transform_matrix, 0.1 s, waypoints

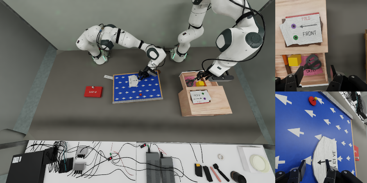R 370 22 160, 43 -64 -64, 7 -68 73, 43. L 503 504 397, 0 0 -100, 0 -100 0, 59. Camera 833 38 1054, -33 -4 -94, 0 100 -4
right matrix: 0.900 0.068 0.430 0.370 0.356 -0.685 -0.636 0.022 0.251 0.725 -0.641 0.160; gripper: 0.043
left matrix: 1.000 -0.002 0.001 0.503 -0.002 -1.000 0.004 0.504 0.001 -0.004 -1.000 0.397; gripper: 0.059

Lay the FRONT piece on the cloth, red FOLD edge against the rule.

right matrix: 0.901 0.060 0.429 0.374 0.348 -0.690 -0.634 0.022 0.259 0.721 -0.643 0.166; gripper: 0.044
left matrix: 1.000 -0.001 -0.001 0.503 -0.001 -1.000 0.006 0.505 -0.001 -0.006 -1.000 0.398
